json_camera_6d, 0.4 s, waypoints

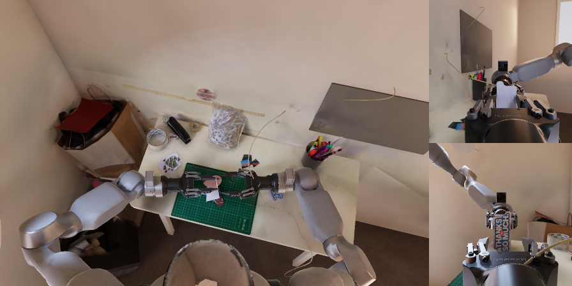R 32 146 1320, -100 2 -2, -3 -89 45, 63. L 6 142 1298, 100 -3 3, 4 89 -45, 36. Camera 1362, 1 -44 -90
{"right": {"position": [0.032, 0.146, 1.320], "rotation": [0.009, -0.446, -0.895, -0.031, -0.895, 0.445], "gripper": 0.063}, "left": {"position": [0.006, 0.142, 1.298], "rotation": [0.010, -0.450, -0.893, 0.036, 0.893, -0.449], "gripper": 0.036}}

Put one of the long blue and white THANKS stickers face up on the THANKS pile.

{"right": {"position": [0.015, 0.147, 1.318], "rotation": [0.011, -0.443, -0.897, -0.036, -0.896, 0.442], "gripper": 0.062}, "left": {"position": [0.006, 0.139, 1.296], "rotation": [0.006, -0.445, -0.896, 0.034, 0.895, -0.444], "gripper": 0.023}}
